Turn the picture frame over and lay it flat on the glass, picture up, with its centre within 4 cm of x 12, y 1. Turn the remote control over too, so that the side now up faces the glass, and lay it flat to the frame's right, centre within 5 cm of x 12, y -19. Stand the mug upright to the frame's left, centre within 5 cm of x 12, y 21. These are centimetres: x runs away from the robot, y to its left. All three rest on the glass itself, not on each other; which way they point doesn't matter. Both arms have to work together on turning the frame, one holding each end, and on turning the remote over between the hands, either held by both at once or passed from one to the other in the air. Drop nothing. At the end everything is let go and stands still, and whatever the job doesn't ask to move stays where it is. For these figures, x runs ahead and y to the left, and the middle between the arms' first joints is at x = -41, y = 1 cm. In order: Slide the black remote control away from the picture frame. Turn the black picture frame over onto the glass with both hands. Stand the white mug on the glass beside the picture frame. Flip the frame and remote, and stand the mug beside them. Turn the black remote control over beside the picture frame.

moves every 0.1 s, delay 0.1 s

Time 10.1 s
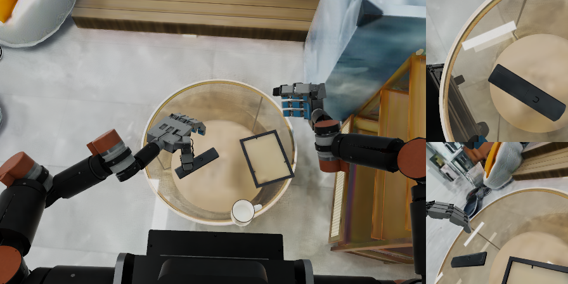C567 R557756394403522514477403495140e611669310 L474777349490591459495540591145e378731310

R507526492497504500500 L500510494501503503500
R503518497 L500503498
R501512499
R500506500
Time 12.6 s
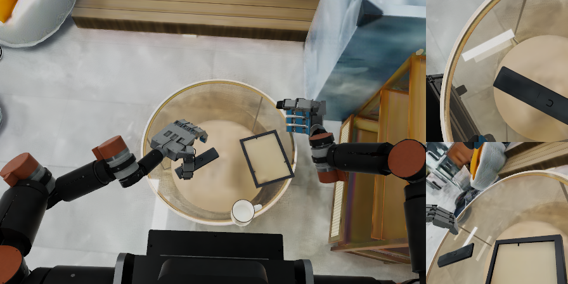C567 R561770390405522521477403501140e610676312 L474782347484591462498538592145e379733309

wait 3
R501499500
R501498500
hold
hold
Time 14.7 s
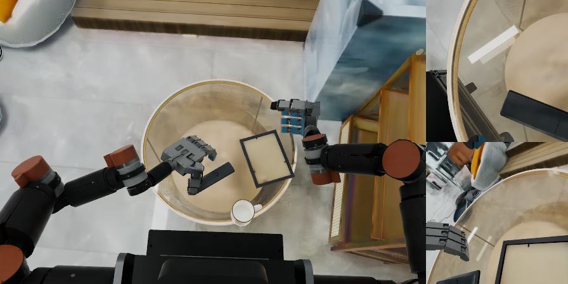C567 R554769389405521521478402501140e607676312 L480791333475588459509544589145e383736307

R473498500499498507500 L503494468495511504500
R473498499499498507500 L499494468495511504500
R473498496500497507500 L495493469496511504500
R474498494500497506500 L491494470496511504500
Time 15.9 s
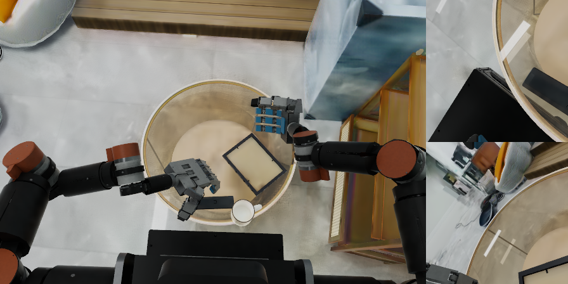C567 R536761388401505513495400501140e604676312 L477778310453578459528557577145e384723314

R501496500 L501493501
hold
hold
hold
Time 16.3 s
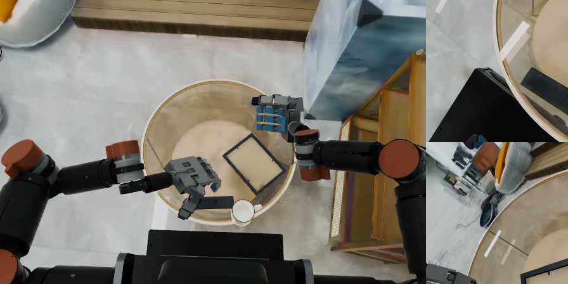C567 R536760388401505513495400501140e604674311 L477776311453579460528557577145e384721315

hold
R504500499500505501500 L499495504498497499500
R508500497499509503500 L498490508496493497500
R516501491498517505500 L495482518491485494500
R525501489497525508500 L491475526487478492500e483508496
R526501484497526508500 L488476530486475492500e483511495
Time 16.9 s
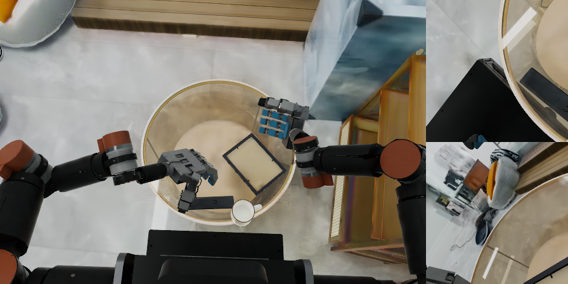C567 R542760386407498536503400503140e604673311 L476769316466576444519564575145e380720315

R527501483497527508500 L488479529485474492500
R528502480496528508500 L487483529485473493500
R529502477495529508500 L488487528485473494500
R529502474495528508500 L491490526486474495500e498509497
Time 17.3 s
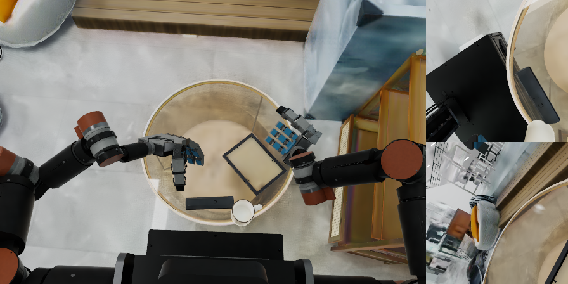C567 R555760378432490573518402503140e603670310 L471761329503561421498579561145e374723313

R530503471495528507500 L493491526487473496500e502511497
R530502467492525503500 L495492525489472496500
R531502464489522501500 L495493525490472496500
R527501467486511496500e512493499 L495495526492472495500
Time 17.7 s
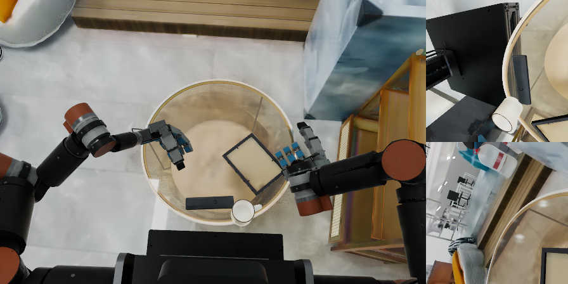C567 R569761363469495595527404504140e603667309 L469757340542543420481590539145e373725313

R524500469482500491500e514494500 L495495527494471495500
R516505478485494491500 L495495528497471495500
R507510487489490492500 L496495529499471495500e510509498
R503517493493494495500 L496496529501471493500e512512497
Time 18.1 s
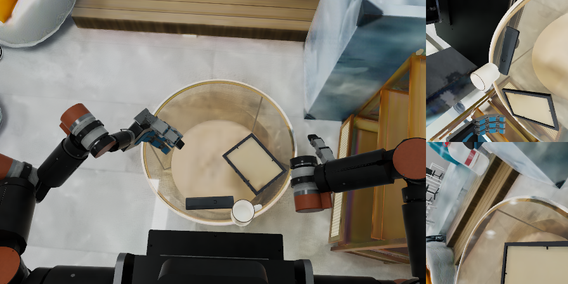C567 R577763352468521593515405526140e606666309 L467754353577533445475594521145e374726312

R501521498497499498500 L497496531503471492500
R497517502 L495500532504472491500
R493510506 L496501532506472490500
R488504515502496500500 L495503532507473491500
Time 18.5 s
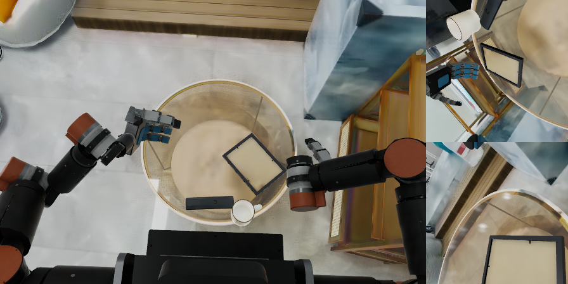C567 R577770352466526591511406531140e604671311 L465753368597522488480597515145e380732310

R484499523504492500500 L496505529508476491500e517512494
R482497526507486499500 L497504521507482492500e512508495
R481496527509481499500 L498503514505488495500
R480495525510478499500 L499502507503494498500
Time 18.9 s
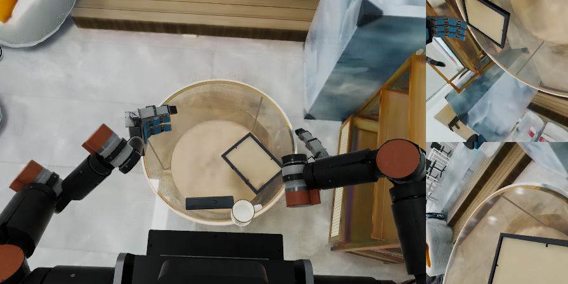C567 R570770362451519585505403525140e602673311 L463754380597508522487597520145e386737308

R480495523511478499500
R477496520511477499500
R475497517511477498500
R476498513511477498500
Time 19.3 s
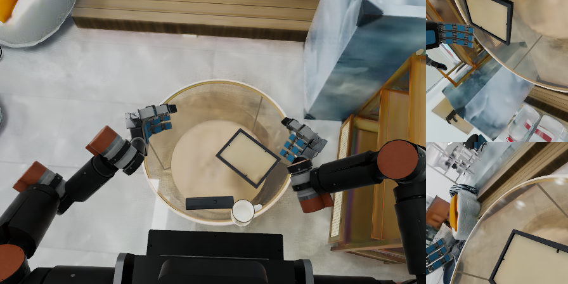C567 R559768372424507565498400508141e603673311 L463754381597507525488597521145e388738307

R474499511511476499500 Le497494504
R475501508510477499500 Le497493504
R476502506510477498500
R477502504511477498500
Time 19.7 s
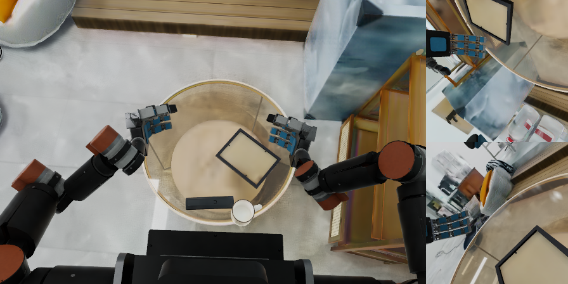C567 R547767377406501534495401490142e606677312 L463754381597507525488597521145e387737308

R477503502511478499500
R479505499510480499500
R483505497508482499500
R490502498505488499500
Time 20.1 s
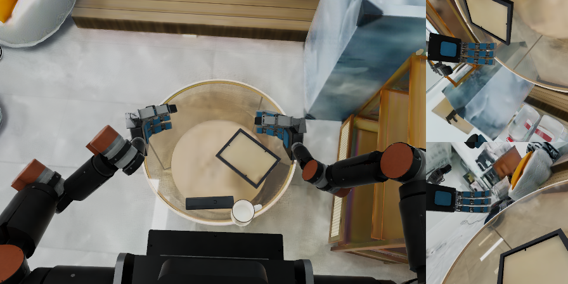C567 R537768377400500501500404473142e610684313 L463754381597507525488597521145e387736308

R497498500502495499500
R500489500 Le497494504
R503482501 Le497493504
R503483500
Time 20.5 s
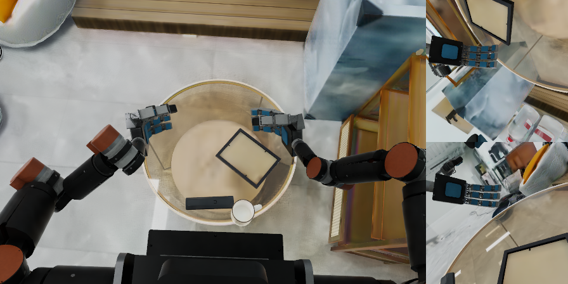C567 R536765377400502493501405470142e613684313 L463755381597507525488597521145e386735308

R502487500
R501493501e506498500
R501498500e505502501
hold
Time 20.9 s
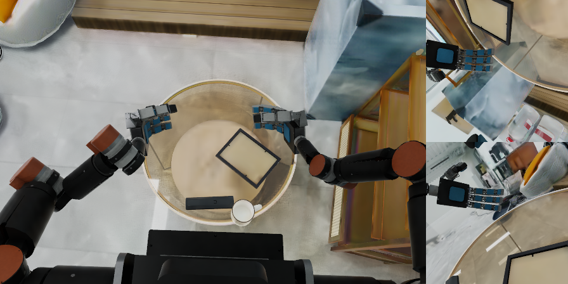C567 R536761377400502493501405470142e615680313 L463754381597507525488597521145e386735309

hold
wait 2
R502499499499504501500
R505499497497509501500
R510499492494516502500
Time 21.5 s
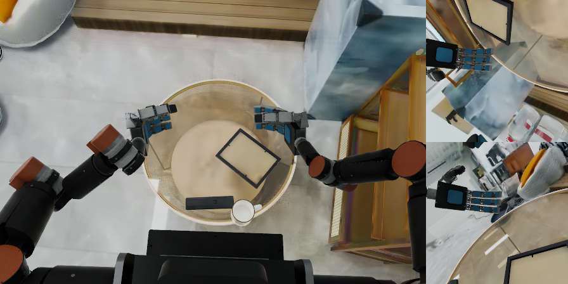C567 R538761377400501498500404471142e614679313 L463754381597507525488597521145e386735309

R514498489492522503500
R517498487490525502500
R519498486489525502500
R523499484487525502500
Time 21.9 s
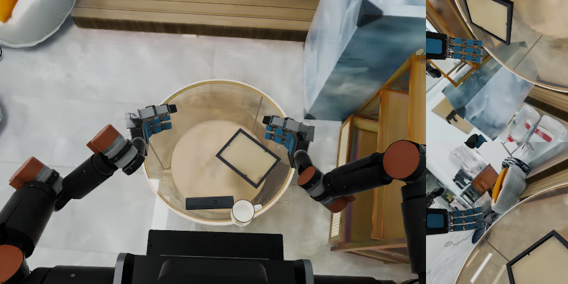C567 R545760372406499533496401485141e607674311 L463754381597507525488597521145e386735309

R526500484486525501500
R528501484485523501500
R531503482483522501500
R529509485485518500500
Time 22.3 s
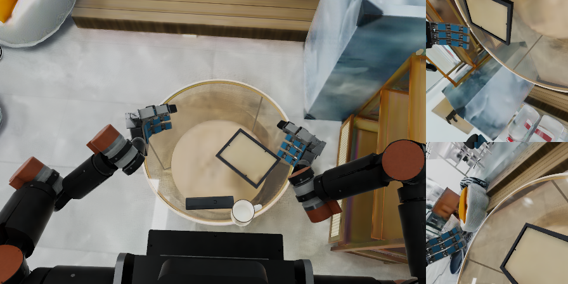C567 R558761365424509565497401510140e603668309 L463754381597507525488597521145e386735309

R522514489489512500500
R513517494494507500500
R504518499498502501500
R496512504
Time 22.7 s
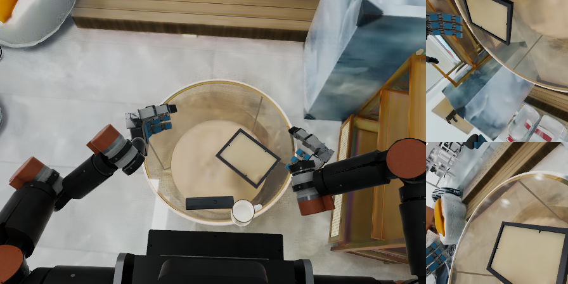C567 R566767360435518574500403524140e605669310 L463754381597507525488597521145e386735309

R491505508500499500500
R484500514503494500500
R480498520505491501500
R478497521507488502500
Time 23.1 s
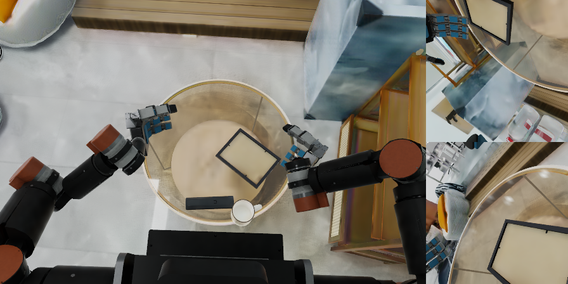C567 R561769366431516570499402521140e604673311 L463754381597507525488597521145e386735309

R477496520509484502500
R477496519510483502500
R476497518510483502500
R474498514510482502500
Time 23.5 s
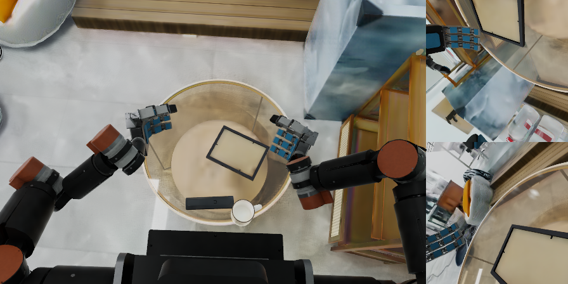C567 R550767375415505553499400507140e604676312 L463754381597507525488597521145e386735309

R473499512510481503500
R472500508510481502500
R472501505510482502500
R475501503509485502500
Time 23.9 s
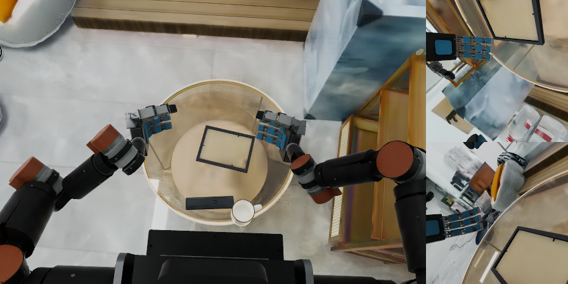C567 R537766380404495526503400491141e606681313 L463754381597507525488597521145e386735309

R481502501507488501500
R489500500503493501500
R498498500
R501489500
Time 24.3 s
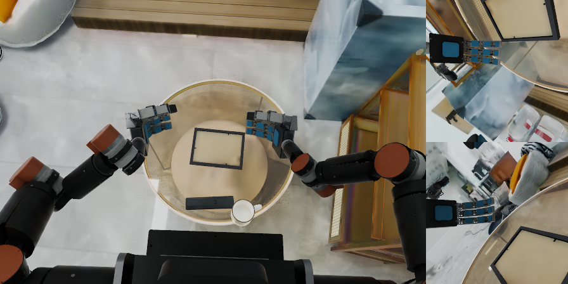C567 R530766380401492511506401484141e608685314 L463754381597507525488597521145e386735309

R503481500
R503482500
R503486500
R502493500
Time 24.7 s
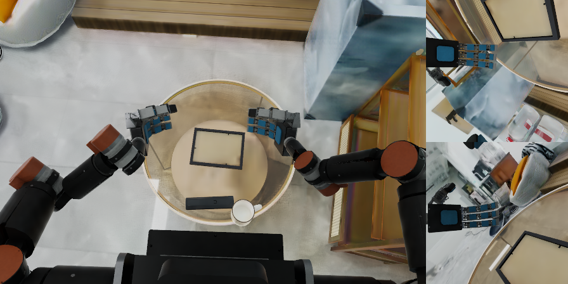C567 R532760380401492511506401484141e609681313 L463754381597507525488597521145e386735309

hold
hold
hold
R500500499501501500500 L505503500501501500500
R500501499500503500500 L510505499502503500500
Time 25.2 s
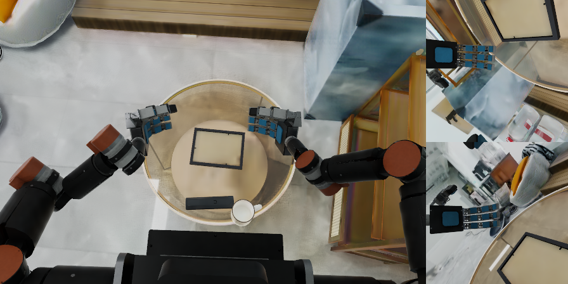C567 R532759380401492512506402483141e609679313 L464755381597507525488597522145e386735309

R500503496499506499500 L520511498503507499500
R502503494500508499500 L529516498504509498500
R502505493500507500500 L527517498503507498500
R501506492500505500500 L523517499502505499500
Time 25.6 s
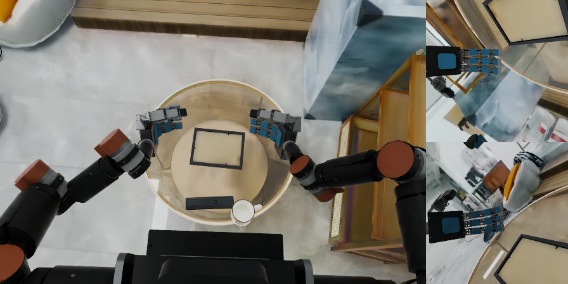C567 R533760379403493521504401484141e606680313 L473759380599503515492596528145e388738307

R499507494 L514514500501503499500
R498507497 L505511499
R499505499 L501507500
R499503500 L500504500
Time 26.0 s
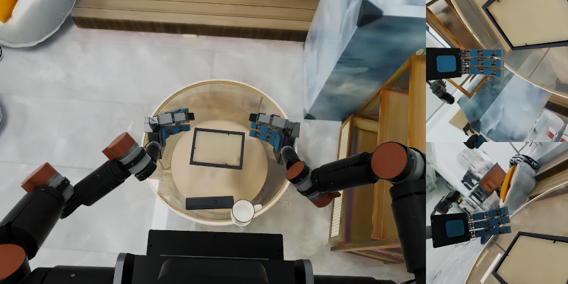C567 R532763377403493524503401484141e604681313 L478765380599502512495596529145e390741305

hold
hold
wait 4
R500506500 L500506500
R500512500 L500512500
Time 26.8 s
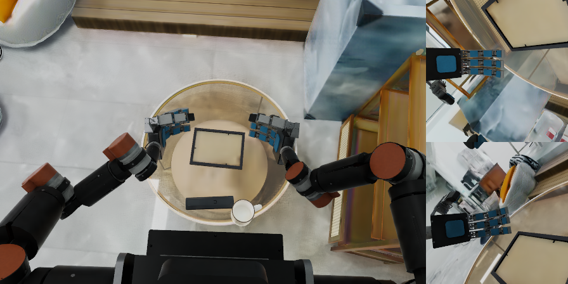C567 R532764377403493524503401483141e603682313 L478766380599502512495596529145e390741304

R500508500 L500508499
L501502499
hold
hold
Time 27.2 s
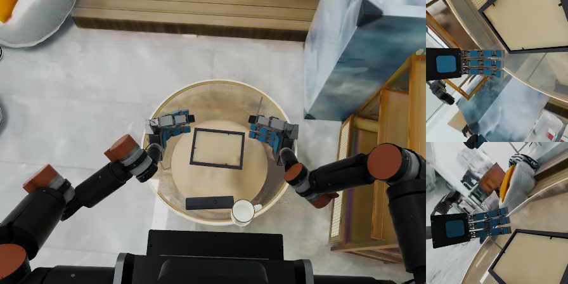C567 R532766377403493524503401483141e603685313 L478769380599502512495596529145e390742303

R500501500
R500502500
R500502500
R500502500
R500503500
hold
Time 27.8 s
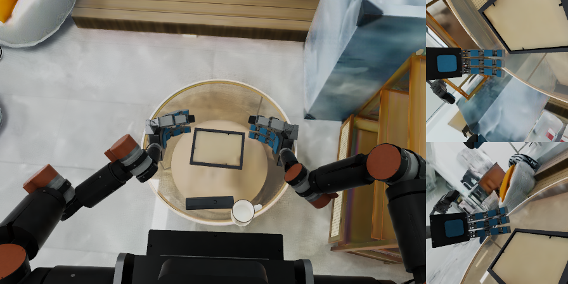C567 R532767377403493524503401483141e603685313 L478769380599502512495596529145e391742303

R500502500
hold
R500502500
R500503500e503507501
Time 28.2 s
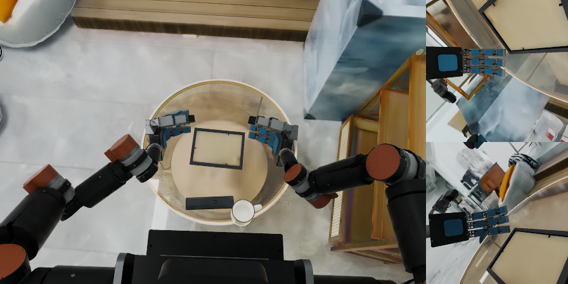C567 R532768377403493524503401483141e603686314 L478769380599502512495596529145e391742303

R500503500e503507502
hold
R500500500
hold
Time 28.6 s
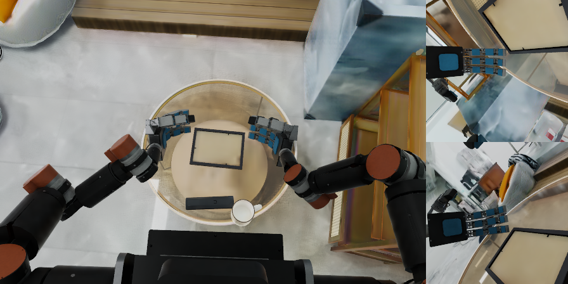C567 R532769377403493524503401483141e603688314 L478769380599502512495596529145e391742303

R501500500
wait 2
L500501500
L500502500
L500502500
L500502500
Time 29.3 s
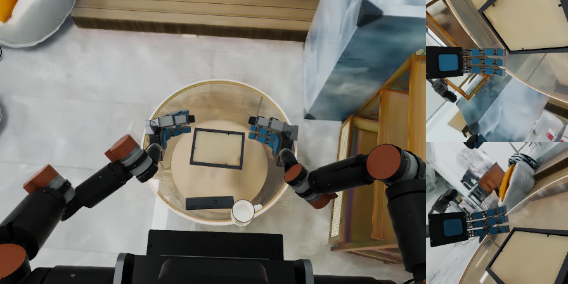C567 R532769377403493524503401483141e604688314 L478769380599502512495596529145e391742303

L500503500
hold
L500501500
L500502500
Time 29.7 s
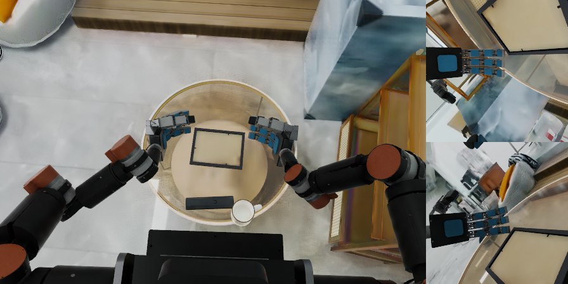C567 R532769377403493524503401483141e604688314 L478770380599502512495596529145e391743303

L500503500
L500500500
L500500500
hold
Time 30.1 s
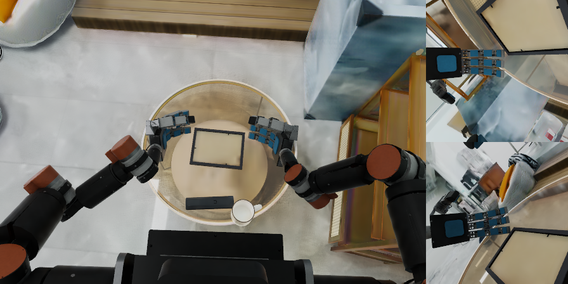C567 R532769377403493524503401483141e604688314 L478770380599502512495596529145e391743303

hold
L500499500
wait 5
L501499500
L502499500
L502500500
L502500500
L503500500
hold
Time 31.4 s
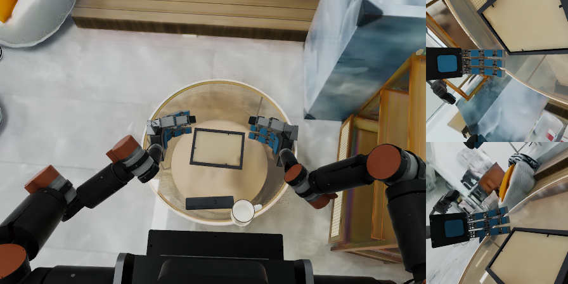C567 R532769377403493524503401483141e604688314 L479770380599502512495596529145e391743303

L502500500
L502500500
L502499500
L502499500
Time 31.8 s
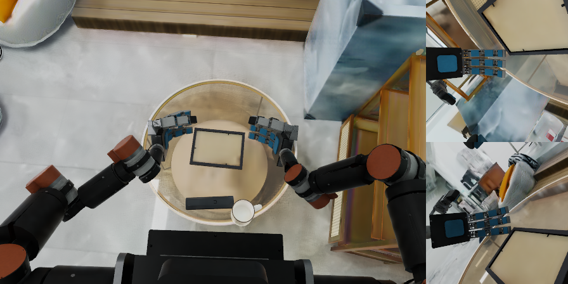C567 R532769377403493524503401483141e604688314 L480770380599502512495596529145e392743303

L503500500
hold
L501500499
L502500500
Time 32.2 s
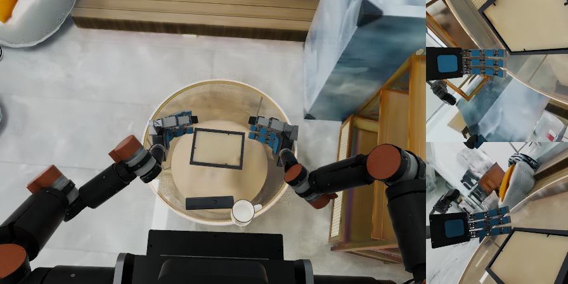C567 R532769377403493524503401483141e604688314 L481770380599502512495596529145e393743303

L503500500
L503499500
L502500500
hold
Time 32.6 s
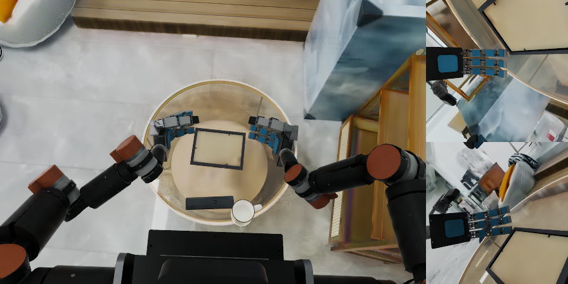C567 R532769377403493524503401483141e604688314 L482770380599502512495596529145e394742303

L501500500
L502499500
L503499499
L503500500
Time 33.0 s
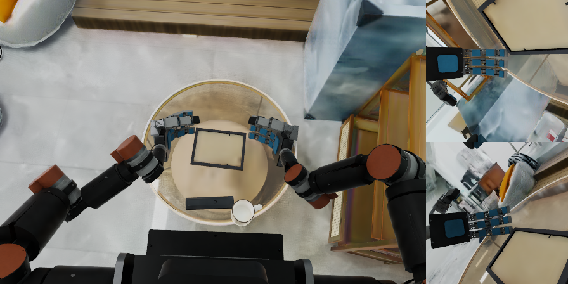C567 R532769377403493524503401483141e604688314 L482770379599502512495596529145e395742303

L503501500
hold
L501500500
L502500500
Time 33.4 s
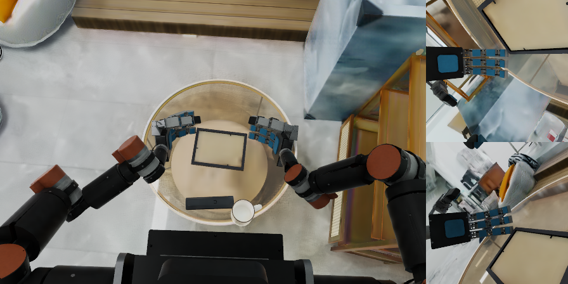C567 R532769377403493524503401483141e604688314 L483770379599502512495596529145e396742303

L503500500
L503500500
L503499500
L500500500
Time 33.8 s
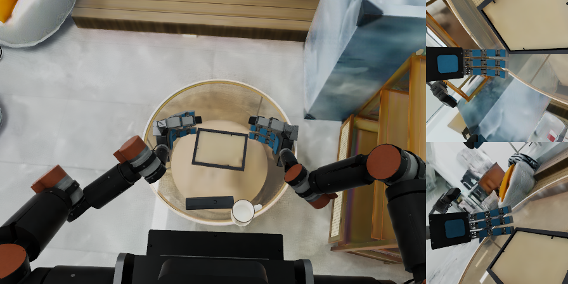C567 R532769377403493524503401483141e604688314 L484770379599502512495596529145e396742303

L500500500
hold
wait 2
R499500500500500500478 L500500500500500500475
R500500500500500500478 L500500500500500500475
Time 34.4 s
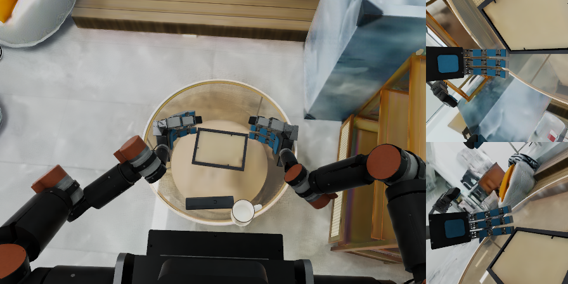C567 R533769377403493524503401483131e604688314 L484770379599502512495596529133e397742303

hold
hold
hold
hold
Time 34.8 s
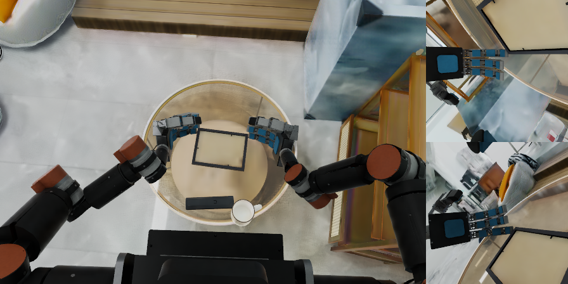C567 R533769377403493524503401483121e604687314 L484770379599502512494596529122e396742303

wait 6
R499493499501500500500 L501493499501500500500
R499486497502500500500 L501487497502500500500
R499478496504499500500 L501478496504499499500
R499471497506499500500 L500471496505499499500
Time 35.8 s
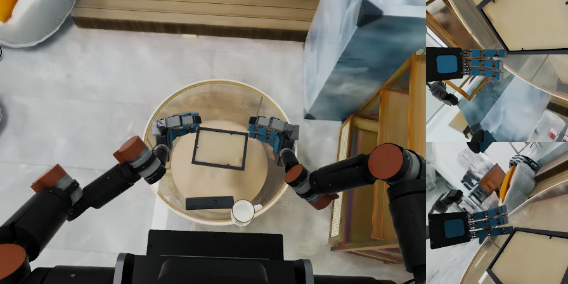C567 R533765376403493524503402481121e604685313 L484766379599502513494595531121e396741303

R499468499505499500500 L501468497505499500500
R499468500505499500500 L501468498505499500500
R500468500509499500500 L502469496509499499500
R500469498512498500500 L501469494513498499500
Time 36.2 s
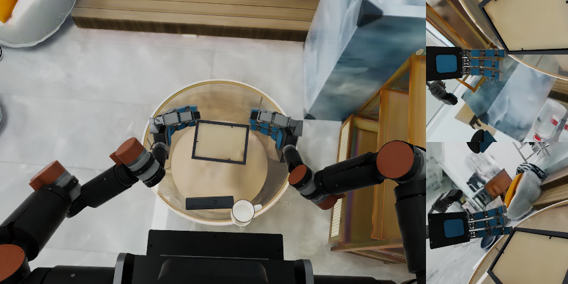C567 R533751376403491522502404472121e605678312 L484753378599500515494592539121e397739305

R500475497515497500500 L502476491515498500500
R500479497517496500500e503508502 L503480490516498500500
R501489496516496500500e502516504 L503489490516497500500
R502495496516496500500 L504496490517497499500
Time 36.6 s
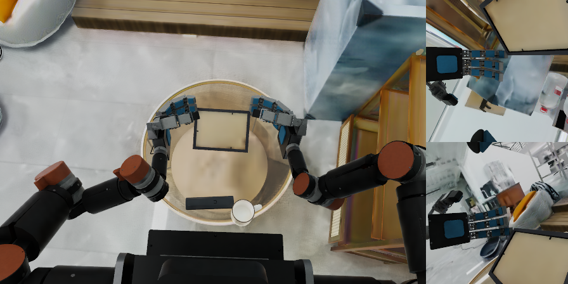C567 R533740375402488514504414450121e605678312 L483743375598495519493580560121e397741303

R501500496512497499500 L504501492512499500500
R501503497507498500500 L502503494507499501500e502503497
R501502498504499500500 L500501497504499500500
R502501499 L500500498
